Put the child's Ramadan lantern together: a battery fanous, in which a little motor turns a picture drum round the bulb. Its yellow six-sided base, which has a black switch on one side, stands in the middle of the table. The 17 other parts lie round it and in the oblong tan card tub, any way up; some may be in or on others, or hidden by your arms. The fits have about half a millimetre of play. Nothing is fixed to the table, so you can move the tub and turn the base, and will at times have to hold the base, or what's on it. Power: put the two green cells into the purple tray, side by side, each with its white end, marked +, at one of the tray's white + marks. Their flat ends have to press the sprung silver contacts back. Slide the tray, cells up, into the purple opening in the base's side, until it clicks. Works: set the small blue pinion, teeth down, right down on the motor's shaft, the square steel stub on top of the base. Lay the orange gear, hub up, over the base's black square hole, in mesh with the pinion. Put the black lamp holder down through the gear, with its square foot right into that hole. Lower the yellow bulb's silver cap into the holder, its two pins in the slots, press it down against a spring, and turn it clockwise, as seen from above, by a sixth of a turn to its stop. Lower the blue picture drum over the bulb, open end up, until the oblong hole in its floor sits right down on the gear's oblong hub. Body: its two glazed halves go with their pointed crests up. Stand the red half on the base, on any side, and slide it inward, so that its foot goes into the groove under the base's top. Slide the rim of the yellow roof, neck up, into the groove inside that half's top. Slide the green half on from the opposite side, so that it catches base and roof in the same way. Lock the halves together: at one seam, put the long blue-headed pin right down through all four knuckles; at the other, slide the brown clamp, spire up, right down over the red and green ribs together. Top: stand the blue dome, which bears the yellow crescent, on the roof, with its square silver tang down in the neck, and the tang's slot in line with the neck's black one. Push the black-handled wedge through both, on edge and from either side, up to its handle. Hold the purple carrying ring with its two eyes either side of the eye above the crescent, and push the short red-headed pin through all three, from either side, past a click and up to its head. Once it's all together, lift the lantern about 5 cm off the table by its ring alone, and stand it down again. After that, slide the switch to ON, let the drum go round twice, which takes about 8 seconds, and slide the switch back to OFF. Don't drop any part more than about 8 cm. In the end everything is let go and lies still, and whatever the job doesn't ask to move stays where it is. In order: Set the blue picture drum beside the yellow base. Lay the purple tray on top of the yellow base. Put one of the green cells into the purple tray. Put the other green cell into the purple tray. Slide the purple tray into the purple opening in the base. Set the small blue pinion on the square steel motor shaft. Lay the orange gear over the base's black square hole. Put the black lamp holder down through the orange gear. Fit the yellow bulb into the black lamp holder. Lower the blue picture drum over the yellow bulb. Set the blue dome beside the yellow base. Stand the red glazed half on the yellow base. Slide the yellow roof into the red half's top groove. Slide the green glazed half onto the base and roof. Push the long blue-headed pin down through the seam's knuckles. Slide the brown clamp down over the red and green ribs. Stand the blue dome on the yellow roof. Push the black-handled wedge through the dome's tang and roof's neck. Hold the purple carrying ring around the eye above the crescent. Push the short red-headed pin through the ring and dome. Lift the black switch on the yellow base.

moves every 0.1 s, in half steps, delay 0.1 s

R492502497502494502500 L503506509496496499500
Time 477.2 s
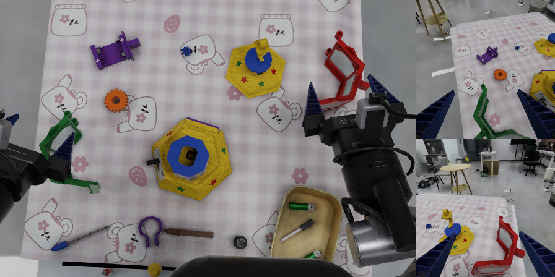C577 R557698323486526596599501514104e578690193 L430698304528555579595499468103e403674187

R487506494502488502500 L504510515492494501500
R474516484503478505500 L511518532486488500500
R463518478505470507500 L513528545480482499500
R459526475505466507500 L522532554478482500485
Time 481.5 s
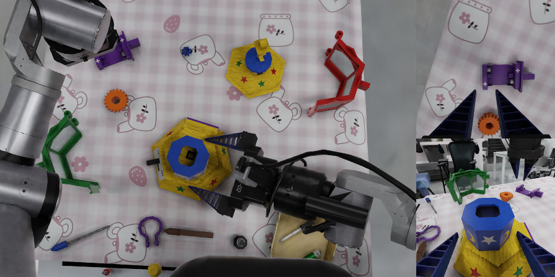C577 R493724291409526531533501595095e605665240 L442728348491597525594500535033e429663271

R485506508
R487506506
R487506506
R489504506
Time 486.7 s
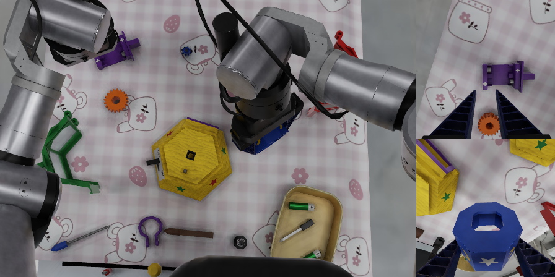C577 R528723300510598481583502556074e564630279 L442728348491597525594500535033e429663271

R510522502499502496490
R508516501
R506514501496502497490
R506512501
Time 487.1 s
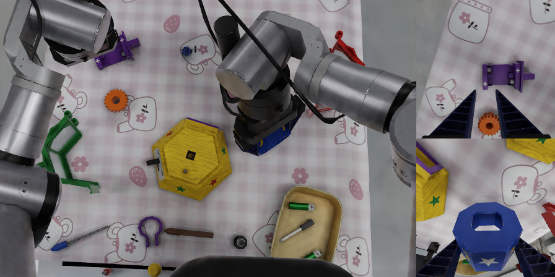C577 R531728301513597479584500555074e562634279 L442728348491597525594500535033e429663271

R502512498
R502514498
R502514500
R500508500
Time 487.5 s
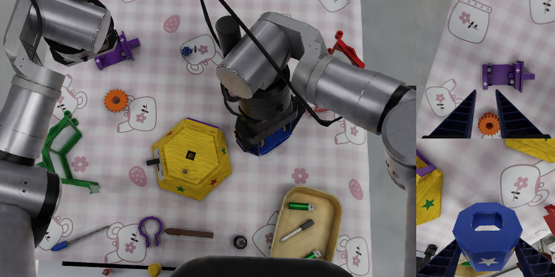C577 R531730300514597478584500554074e561636279 L442728348491597525594500535033e429663271

hold
hold
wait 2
R500506500
R500510498
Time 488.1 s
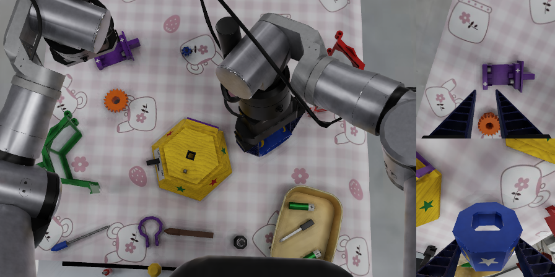C577 R531731300514597478584500554074e561637279 L442728348491597525594500535033e429663271

R500514498
R500514498
R500514498
R502510500
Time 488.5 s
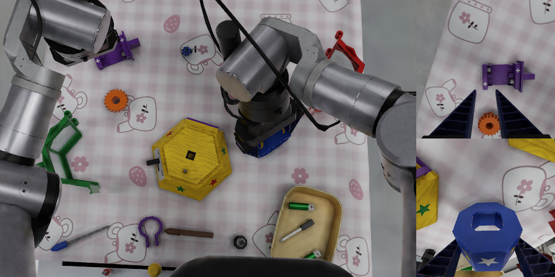C577 R531734300514597478584500554074e561638279 L442728348491597525594500535033e429663271

R500506500
hold
hold
hold
